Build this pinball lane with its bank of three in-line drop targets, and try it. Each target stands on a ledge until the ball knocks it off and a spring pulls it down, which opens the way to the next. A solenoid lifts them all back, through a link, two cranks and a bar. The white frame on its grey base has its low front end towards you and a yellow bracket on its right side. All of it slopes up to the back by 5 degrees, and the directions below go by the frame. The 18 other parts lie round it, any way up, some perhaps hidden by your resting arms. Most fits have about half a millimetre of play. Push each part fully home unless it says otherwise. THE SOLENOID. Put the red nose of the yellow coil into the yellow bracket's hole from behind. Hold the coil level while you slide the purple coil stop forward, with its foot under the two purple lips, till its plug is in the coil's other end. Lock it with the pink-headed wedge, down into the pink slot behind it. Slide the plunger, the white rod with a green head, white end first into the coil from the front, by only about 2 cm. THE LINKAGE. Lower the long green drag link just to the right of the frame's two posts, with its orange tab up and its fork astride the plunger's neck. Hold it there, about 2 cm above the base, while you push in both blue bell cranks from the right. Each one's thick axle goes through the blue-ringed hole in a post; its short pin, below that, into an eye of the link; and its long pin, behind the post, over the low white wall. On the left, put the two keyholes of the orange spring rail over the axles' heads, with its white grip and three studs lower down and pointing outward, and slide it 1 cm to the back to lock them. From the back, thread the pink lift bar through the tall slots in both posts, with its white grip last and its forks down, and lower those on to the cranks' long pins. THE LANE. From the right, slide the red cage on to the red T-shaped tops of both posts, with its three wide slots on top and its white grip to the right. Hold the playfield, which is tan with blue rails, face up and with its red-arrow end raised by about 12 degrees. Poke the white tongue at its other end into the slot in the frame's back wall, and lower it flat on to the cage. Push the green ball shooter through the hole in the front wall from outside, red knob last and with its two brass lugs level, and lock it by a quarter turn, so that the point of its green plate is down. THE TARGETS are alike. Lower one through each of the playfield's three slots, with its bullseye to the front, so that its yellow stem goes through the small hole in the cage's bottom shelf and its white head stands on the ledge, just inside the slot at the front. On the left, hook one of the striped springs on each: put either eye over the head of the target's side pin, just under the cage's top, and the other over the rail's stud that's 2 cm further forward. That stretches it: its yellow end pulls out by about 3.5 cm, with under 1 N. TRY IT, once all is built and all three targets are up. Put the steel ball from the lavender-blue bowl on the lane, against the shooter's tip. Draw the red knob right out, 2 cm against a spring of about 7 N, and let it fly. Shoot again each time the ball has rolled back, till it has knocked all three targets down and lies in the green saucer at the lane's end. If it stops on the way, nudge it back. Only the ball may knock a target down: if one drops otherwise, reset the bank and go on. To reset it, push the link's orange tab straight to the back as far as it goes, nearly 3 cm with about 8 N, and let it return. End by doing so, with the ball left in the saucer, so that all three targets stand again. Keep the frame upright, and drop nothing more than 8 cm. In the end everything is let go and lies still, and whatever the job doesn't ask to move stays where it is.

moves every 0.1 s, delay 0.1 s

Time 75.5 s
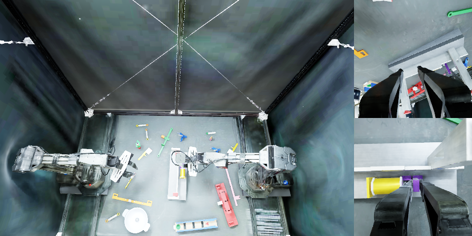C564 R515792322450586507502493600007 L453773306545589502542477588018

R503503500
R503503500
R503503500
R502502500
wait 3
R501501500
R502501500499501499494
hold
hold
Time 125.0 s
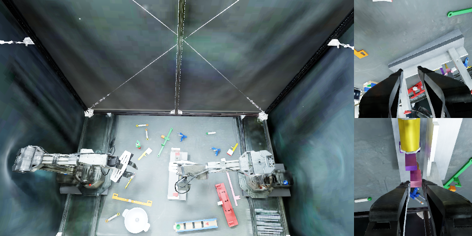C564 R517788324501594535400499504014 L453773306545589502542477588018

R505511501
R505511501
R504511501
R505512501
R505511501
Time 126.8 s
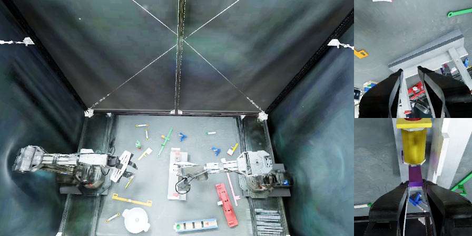C564 R518794325502594535400501504014 L453773306545589502542477588018

hold
hold
R500501501
R501501501
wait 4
R500501501
R500503501
R500505502
R501506501
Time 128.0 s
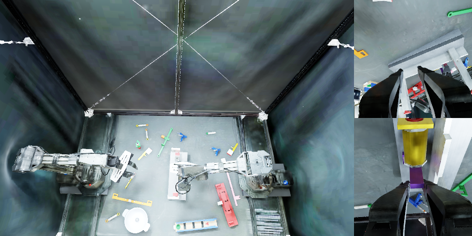C564 R518795325502594535400501504014 L453773306545589502542477588018

R500506502
R500506501
R500507501
R500507501
R500505501
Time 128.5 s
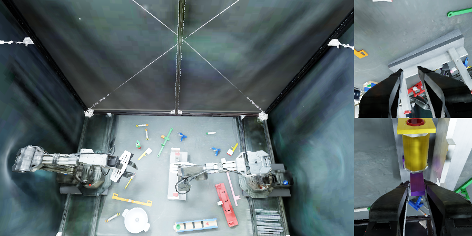C564 R518798325502594534400501505014 L453773306545589502542477588018

R500502501
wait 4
R500502501
R500504501500500499490
R500504501
R500504501
R500504501
R500504501
R500504501
R500504501
R500504501
R500504501
R500504501
R500504501
R500504501
R500504501
R500504501
R500501500500500499514
R500499500500500499508
R500499500500500499505
R499497500
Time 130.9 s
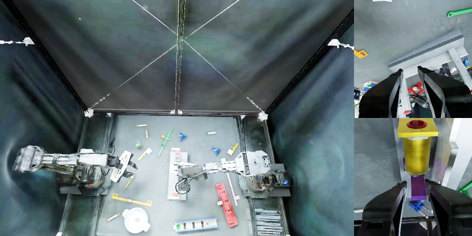C564 R519798325503594535400501505022 L453773306545589502542477588018

R498497500
R498497500
R498497500
R498497499
R498497499
R498497499
R498497499
R498497499
R498497500
R498497499
R498497499
R498492497
R497487496
R497478492
R496469489
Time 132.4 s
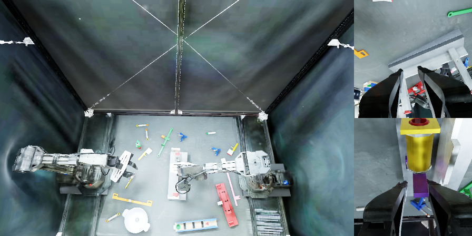C564 R520797325505594535400503506022 L453773306545589502542477588018

R501466488500501502500
R507467488500503502500
R517471491499507503500
R524473494499510503500
R533477498498512502500
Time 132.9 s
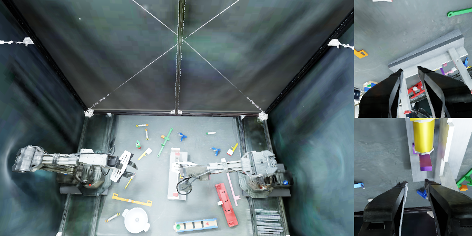C564 R523786323506594534401502513022 L453773306545589502542477588018

R539481499498513501500
R536484500498513501500
R536488508499516500500
R538492514498519500500
R528495512499514500500
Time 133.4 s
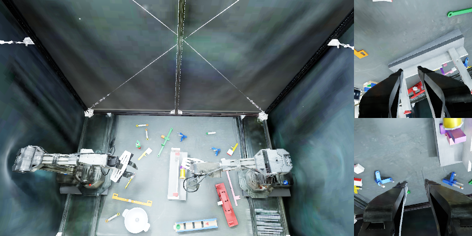C564 R538779323511595530406501533022 L453773306545589502542477588018

R526498516499515500500
R527500519498517500500
R530503526498521500500
R530504530498522500500
R528506530499522500500
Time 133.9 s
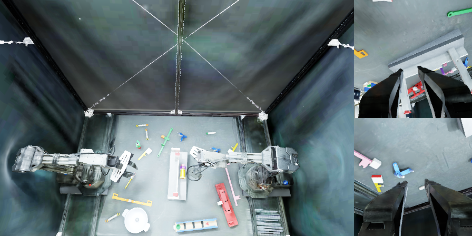C564 R551778334519595523420501560022 L453773306545589502542477588018

R526507530499522501500
R524510530498522501500
R522511530498522501500
R518513532498522500500
R515516533498522500500
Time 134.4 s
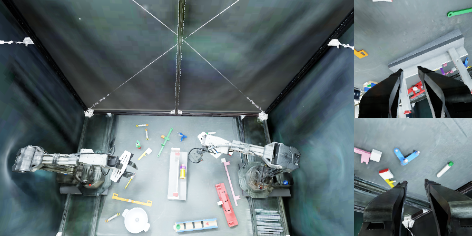C564 R560781346523596515441501581022 L453773306545589502542477588018

R508519534498520500500
R501519536499519501500
R498516531499515501500
R495517530499513501500
R493518531500511501500
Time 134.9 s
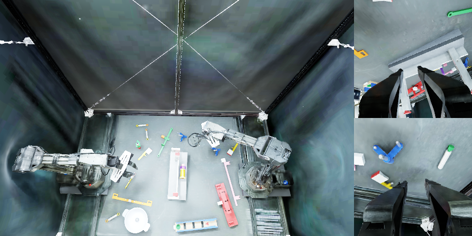C564 R563789362527596505468504595022 L453773306545589502542477588018

R493519530500511501500
R494512520500507501500
R495510516500506501500
R496510515500505501500
R496510515500506501500
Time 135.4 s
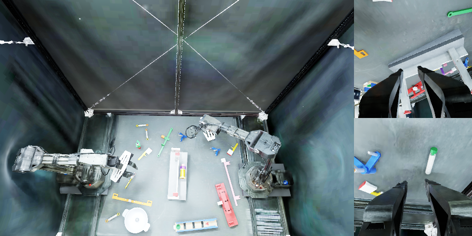C564 R562795370527596502478504597022 L453773306545589502542477588018

R497508515500505500500
R497506511500504500500
R497505508500503501500
R498504507
R498504507500503501500
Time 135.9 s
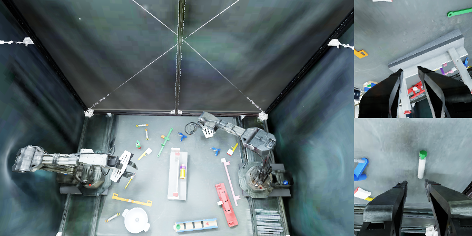C564 R562799375528596500483504599022 L453773306545589502542477588018

R498504508500503501500
R498504507
R498503507501503501500
R498502505
R498500503
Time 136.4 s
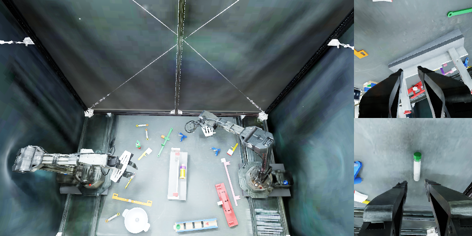C564 R562801377527596499487504599022 L453773306545589502542477588018

R497499502
R498499502
R498499502
R498499502
R498499502
R498499502
R498499501
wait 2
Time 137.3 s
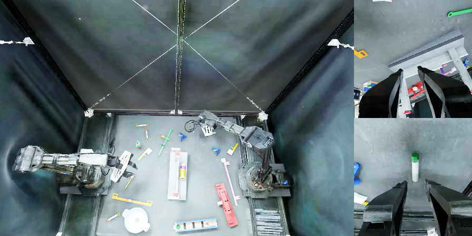C564 R561801378527596500487504599022 L453773306545589502542477588018

hold
R501509501501500500517
R503517501501499500517
R504516500501499500510
R507516498
R508516498
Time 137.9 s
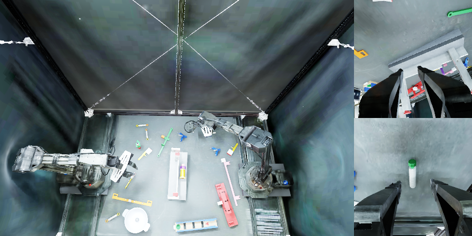C564 R561804379525597502487502599038 L453773306545589502542477588018

R508515497
R508513498
R508513497
R507512497
R507510497
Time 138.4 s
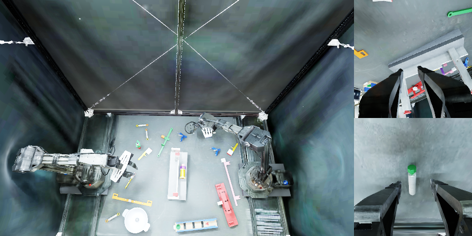C564 R562809379525597502487501599038 L453773306545589502542477588018

R506509497
R507509497
R507509497
R507507497
R506505497
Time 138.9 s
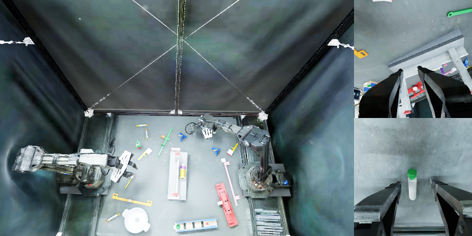C564 R562812379525597502487501599038 L453773306545589502542477588018

R505504497
R505504496
R505503497
R505503497
R505503497
R505503497
R505503497
R504502498
R503502498
R504502497
R504502497
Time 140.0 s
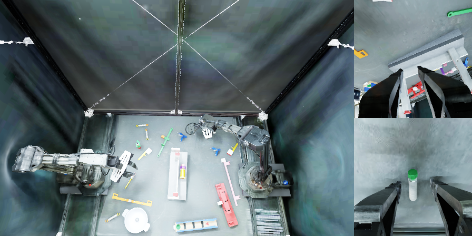C564 R563812379525597502487502599038 L453773306545589502542477588018

R502501498
hold
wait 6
R500500500501500500463
R500500500501500500463
R500499500500500500477
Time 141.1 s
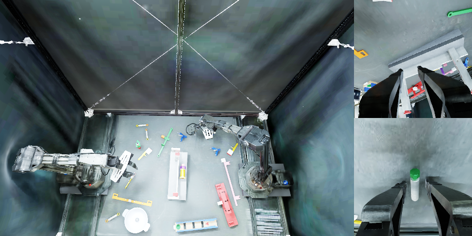C564 R564813378526597501487502599017 L453773306545589502542477588018

R499499499500500500491
R499499499500500500491
R499499500500500500491
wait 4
R498499500
hold
R499499501
R499493501
R499486501
R498475499
